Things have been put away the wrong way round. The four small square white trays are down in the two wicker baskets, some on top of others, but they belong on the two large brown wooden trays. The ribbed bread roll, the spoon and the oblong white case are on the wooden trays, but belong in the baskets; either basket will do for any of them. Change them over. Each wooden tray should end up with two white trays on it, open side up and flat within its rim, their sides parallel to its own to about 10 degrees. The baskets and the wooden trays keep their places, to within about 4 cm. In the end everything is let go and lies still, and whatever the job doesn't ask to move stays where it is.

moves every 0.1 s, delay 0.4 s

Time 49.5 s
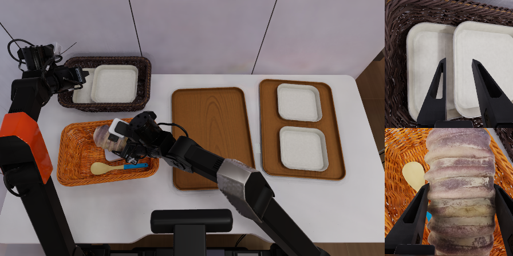C564 R449684331424557533536494593063 L416682391525567570594467498027

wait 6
R501505501500500498490 L500506500
R502511501499499496490 L501512499
R503520501497499494490 L504520498
R503528503496500492490 L507524499499499499500
R501527502496500492490 L509521499
R500524502496500494490 L509517500
R500518502497500496490 L507512500
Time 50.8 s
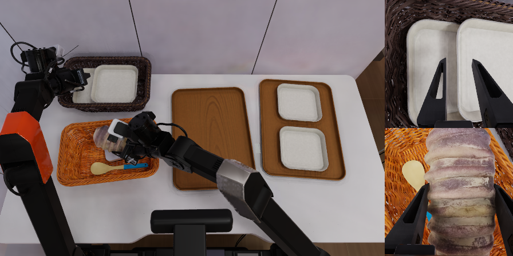C564 R449685330426558532535494593063 L416687391525568569594467498027

R501514502498500497490 L505508500
R501507502499500499516 L502504500500500500473
R501503502500500499516 L500500500501500500473
R502501502500500499512 L500499500501500500488
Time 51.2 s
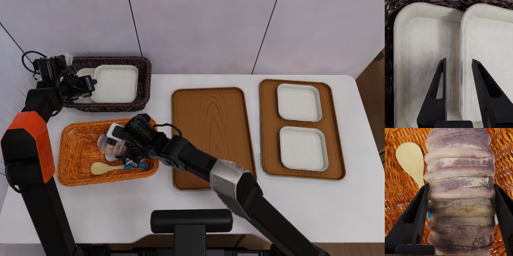C564 R449694330431567529534495594063 L419695391525568569594466500027

R501500502
R504494500500500501500
R506487499501500502500
R515479498502502503500 L499493499
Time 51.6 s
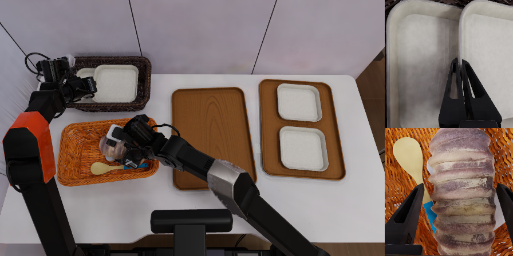C564 R449696330432568528534495594076 L420696391525567569594466499003

R521472498503504504500 L498486499
R531475497501505502500 L498473499
R535477496500506502500 L499462501
R538482497500507501507 L506460501
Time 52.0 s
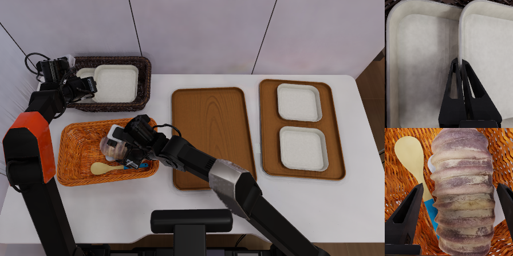C564 R450694329431567528534495594077 L420696391525567569594466499003

R538484495500507501507 L512465499502500500498
R538486495500507501511 L521473496
R539487495500507500508 L528477495501501499498
R539488495500507500507 L532481493
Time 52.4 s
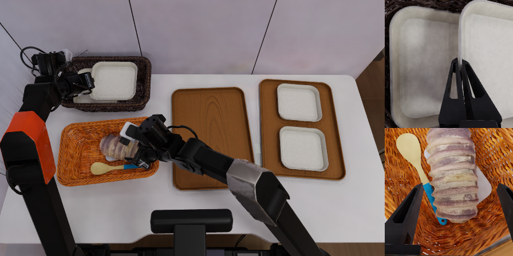C564 R461687328432565534540495591078 L420688390525569568594466500003

R538489495500507500500 L532482493501501499498
R539490495499507500500 L533484493501501498498
R539490495499507501500 L533485493
R539490495500507501500 L533489492
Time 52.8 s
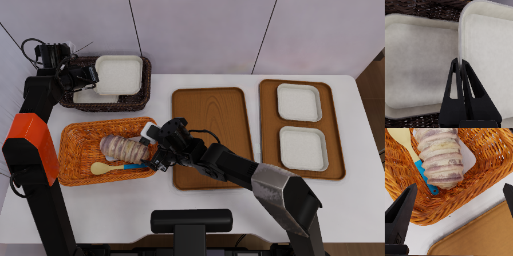C564 R474683326435565539548495587091 L428681389525570567594465501003

R538491495500507500500 L534490491501501499498
R538492495500507500500 L535492491
R538493495499508500500 L534495491
R539493495499508500500 L534498491500501499498
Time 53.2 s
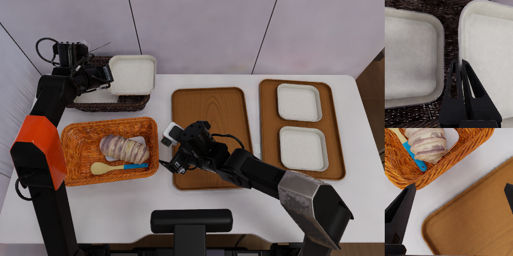C564 R489681325439565544556497583093 L440678386526570567593464502003

R539493494500507500500 L534499492
R539494494500507500500 L534501492
R539494494499507500500 L533504492
R539494494499508500500 L533508492
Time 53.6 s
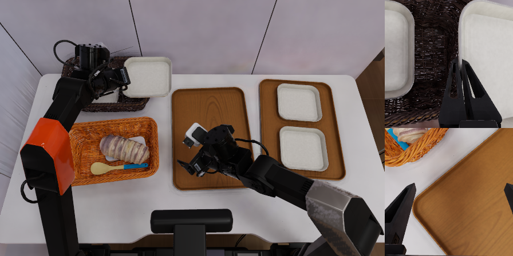C564 R502678323443566550564497577093 L452677384526570566593463503003

R538494494499508500500 L532509493500500499498
R538494494499507500500 L532510493
R538494494499507501500 L532513493
R538494494500507501500 L532515493
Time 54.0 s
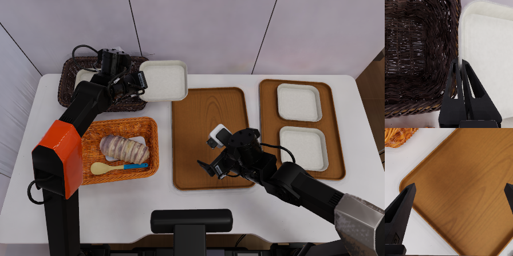C564 R517676322448566554571497571093 L464678381526570566593463503003

R539495493500507500500 L531516493
R538495493499508500500 L530517494499501500498
R538495493499508500500 L529518493
R537495494500507500500 L529519494
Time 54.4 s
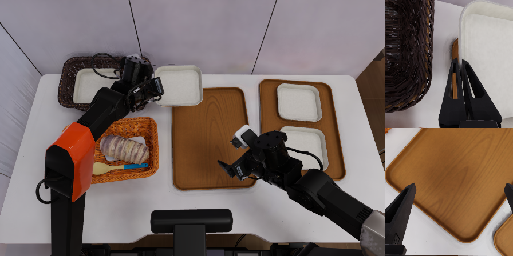C564 R531675320454567558577499563093 L476682378526570567593462503003

R538495494500507500500 L529519494500500500498
R536496494499507500500 L527519494
R532496494499507500500 L524519495
R524497496500506500500 L518516496
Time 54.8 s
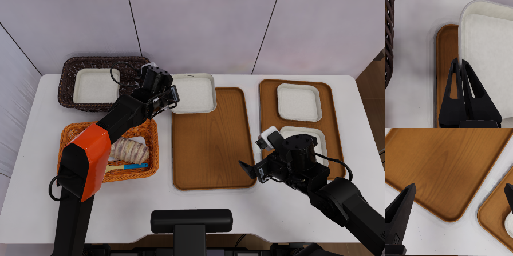C564 R546673318460568561583499556093 L487689376526571566593462504003

R519496497500504500500 L513513498
R516497497500503500500 L510510499
R515497498500504500500 L508507499
R512497498 L507506499
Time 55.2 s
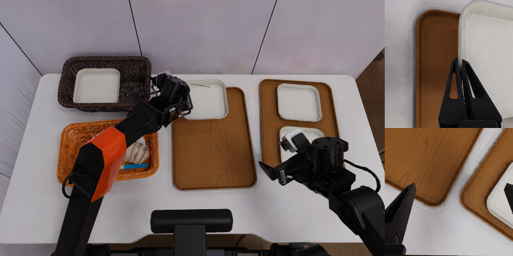C564 R558672317465569564587500549093 L496695374526571566593463504003

R509498498 L506505500
R506498498500502500500 L504502500
R506498498 L503502500
R508498499500502500500 L503504500
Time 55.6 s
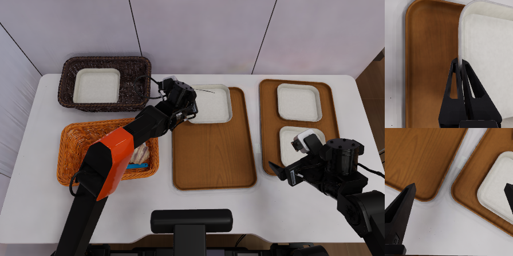C564 R564672316468569565589500545093 L499700373525571566593463504003

R509498499 L503505501
R506498499 L502503501
R503498499
R501498499
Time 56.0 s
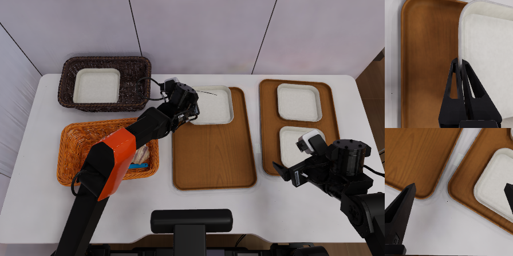C564 R567671316469569565590500544093 L501701373526571566593463504003

R501498499 L501498501
hold
hold
hold
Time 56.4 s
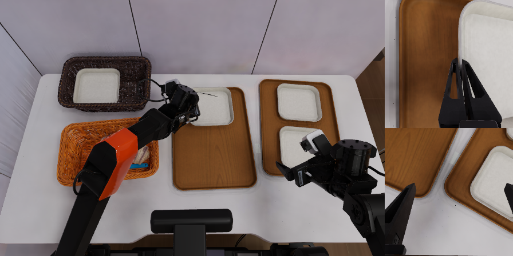C564 R569671316469569565590500543093 L501703373525571566593463504003

hold
L500506499499499501498
L500512499499499503498
L500517499
L500523499
L499520499
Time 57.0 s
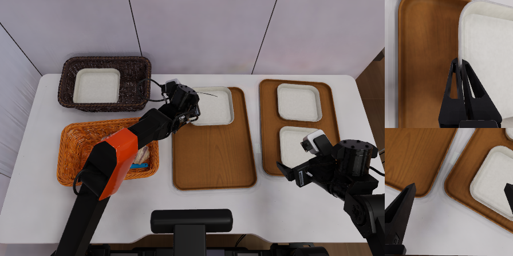C564 R569671315470569565591500542093 L501703373525571566593463504003

L499514499
L499507500500500501519
L500502500500500500519
L500500500500500500513
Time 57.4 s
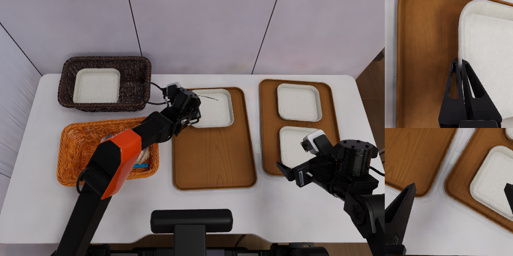C564 R569671315470569565591500542093 L501708373524571566593464505003

L499499499
L497493499
L494485500
L487470503501500502500
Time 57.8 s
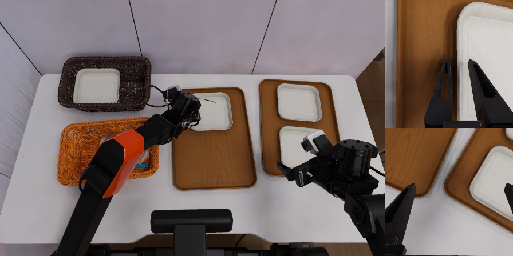C564 R569671315470569565591500542093 L501711373523572566593465506020

L481458506503499504500
L473452511505498506500
L468453513505498508500
L467460514504498508505
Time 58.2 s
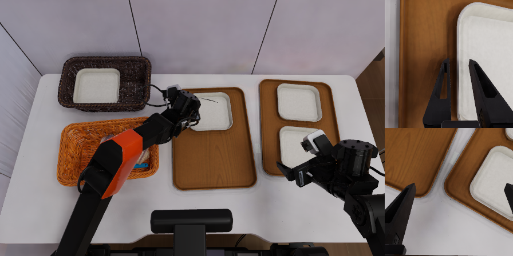C564 R569671315470569565591500542093 L500709372522573565594466506020

L468466514504498508505
L469474512503498509500
L470478511502498509500
L470483511502499509500
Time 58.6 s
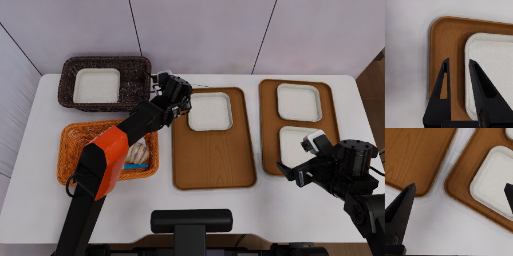C564 R569671315470569566591500542093 L490693376514571569597475505022

L469487512502499509500
L466493512500498510500
L466493512501498510500
L465498513500499510500
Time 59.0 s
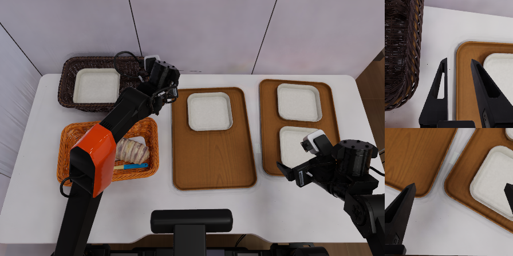C564 R569671315470569566591500542093 L479681380505568573599487506025

L465502511499499510500
L463504511500498511500
L464505511500498511500
L467507509499499510500
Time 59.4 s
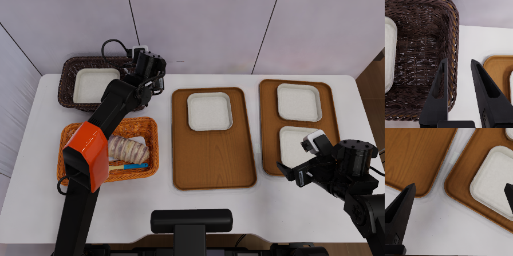C564 R569671315470569565591500542093 L467677384495567574600500507025

L471504508499499508500
L476504505499499506500
L481506504500499505500
L485507503499499504500
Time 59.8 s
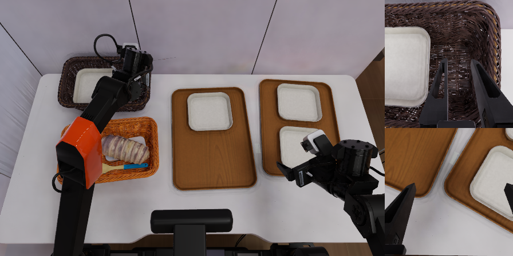C564 R569671315470569566591500542093 L454679389484566574598516508025

L488505502499499503500
L489505502499500503500
L490505501
L493504500499500502500
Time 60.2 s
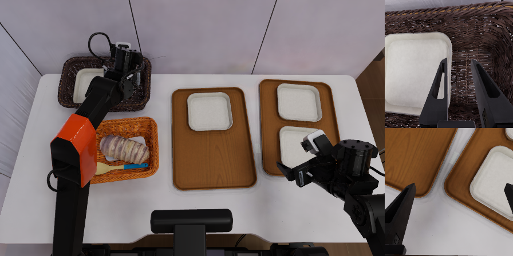C564 R569671315470569566591500542093 L446681391478564573597524508025

L495503500
L496505500
L495506499
L496503499
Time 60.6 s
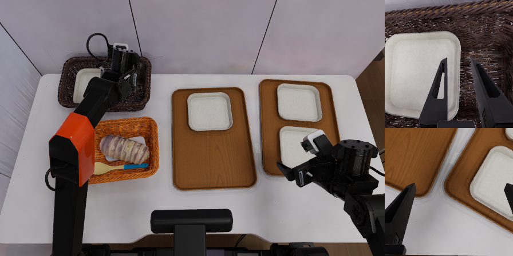C564 R569671315470569566591500542093 L443683392476564573596527509025

L497500499
L498499499
L498499499
L498500499
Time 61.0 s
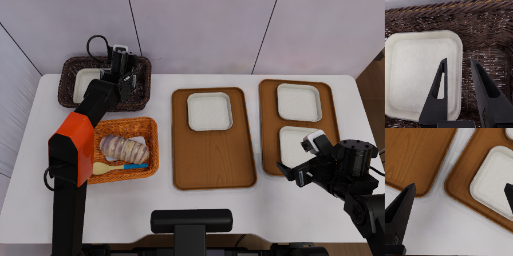C564 R569671315470569566591500542093 L442685392475564573596527509025

L498500499
hold
hold
hold
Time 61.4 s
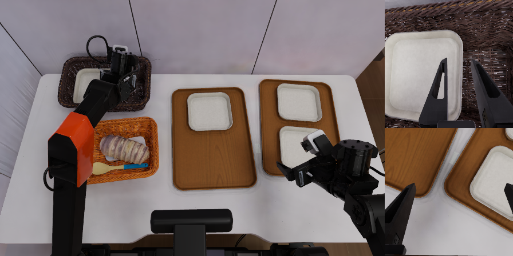C564 R569671315470569566591500542093 L442685392475564573596527509025

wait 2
L500506503498500503500
L499512506496500505500
L500524508494499505500
L500538507491499505500
L498541504492500504500
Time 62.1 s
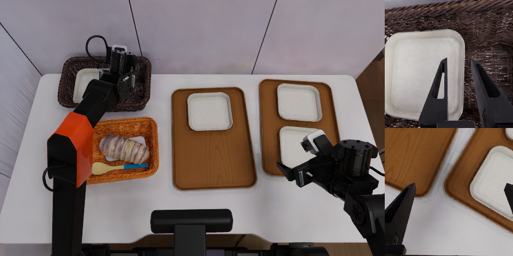C564 R569671315470569566591500542093 L441685392475564573596528509025

L496537503495500502500
L495525501
L495515501
L498508501500500500475
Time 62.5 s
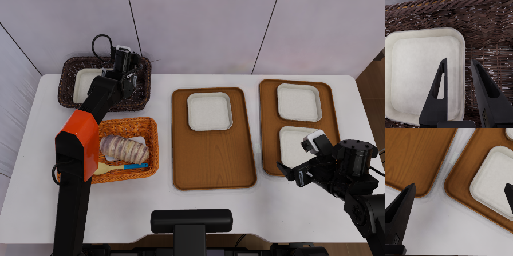C564 R569671315470569566591500542093 L441691394471567568594534507025

L500504500499500500475
L501501500500500500489
hold
hold
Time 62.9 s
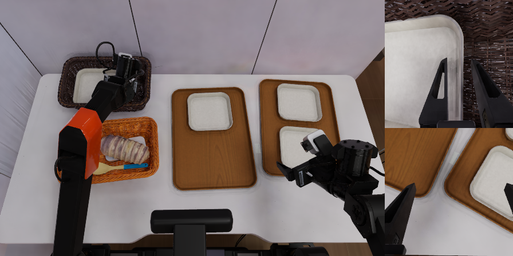C564 R569671315470569566591500542093 L439699395469569566593536506018

L501502500
L501493500
L502484500
L504466501505501499498
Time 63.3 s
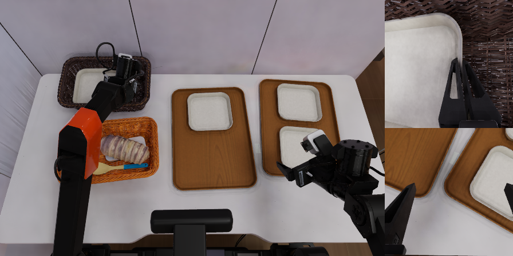C564 R569671315470569566591500542093 L439700395469569566593536506003

L505452502510501497498
L512446495511505496498
L519444490510510497498
L525453483506513498498
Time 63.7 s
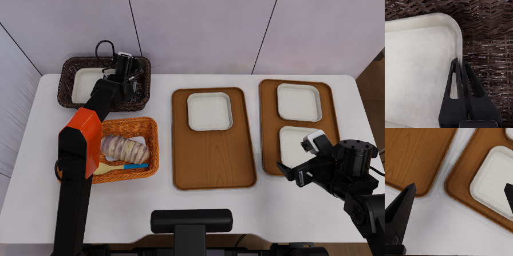C564 R569671315470569566591500542093 L439697394469569565593536506003

L527464480504514499498
L528475478501514501498
L527480476500514501498
L528484474500514501498
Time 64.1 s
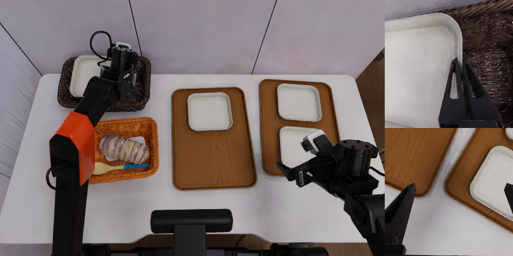C564 R569671315470569566591500542093 L444681393478563574594533501003

L527486472500514501498
L527489472500514501498
L526490472500513501498
L526492471500513501498
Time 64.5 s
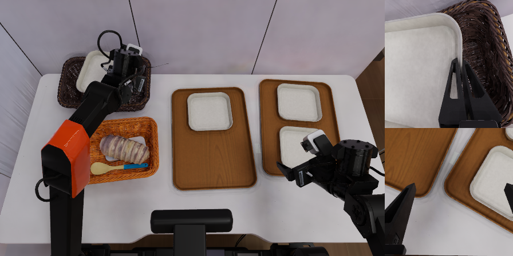C564 R569671315470569566591500542093 L455675385492564577592534482003

L527493471501513500498
L527494471501513500498
L526495471500513501498
L526496471500512501498
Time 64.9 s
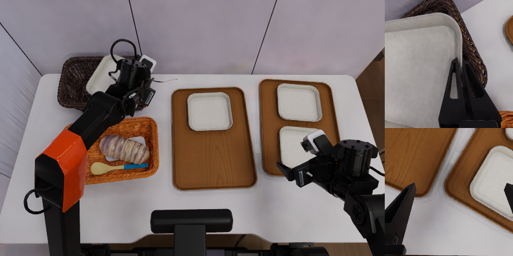C564 R569671315470569566591500542093 L465674375504566575586536464003

L526497472500512501498
L527499472500513501498
L527500472501513501498
L526501472500512501498
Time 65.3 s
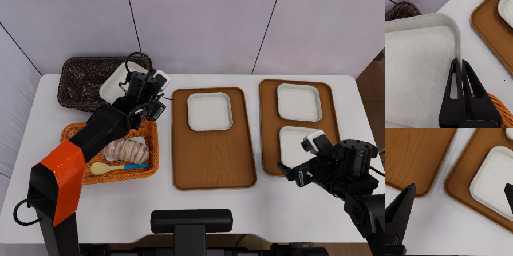C564 R569671315470569566591500542093 L475675365516567572578537449003

L527502472500512500498
L527503473500513501498
L526504472500513501498
L526505473500512501498
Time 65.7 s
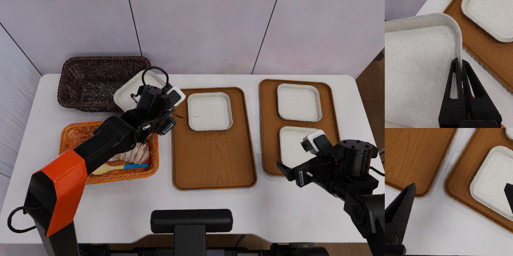C564 R569671315470569566591500542093 L486677354526569568567538436003

L526506473500513501498
L526507473500513500498
L525508473500512500498
L525510473500512501498
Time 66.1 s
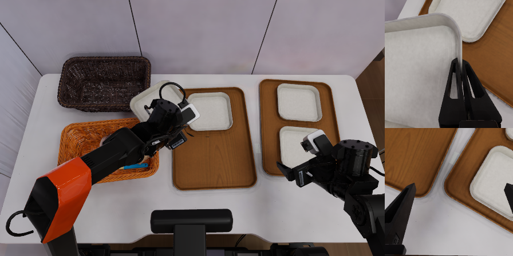C564 R569671315470569566591500542093 L496679344535570562555538425003

L525511473500512501498
L525514474500512501498
L524517474499512501498
L523519474499512501498
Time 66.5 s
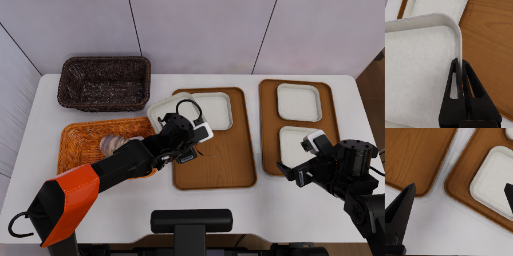C564 R569671315470569566591500542093 L506683334544571554541538417003

L523520474499512502498
L521520476499511502498
L519518479499510501498
L514516484500507501498
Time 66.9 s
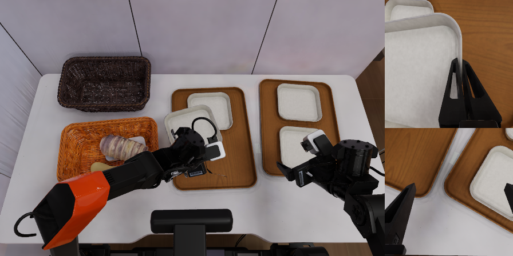C564 R569671315470569566591500542093 L515688325552572546526538411003

L511513488500505501498
L509512490500505500498
L508510492500504500498
L506509493
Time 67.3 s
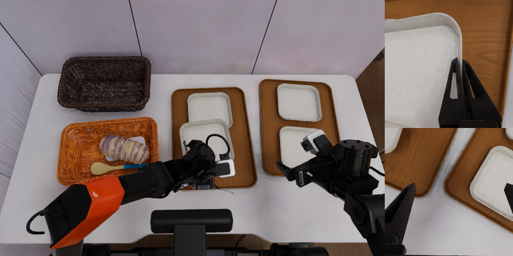C564 R569671315470569566591500542093 L523694316557573538513537408003

L505507494500503500498
L504505496
L503505498
L503506498
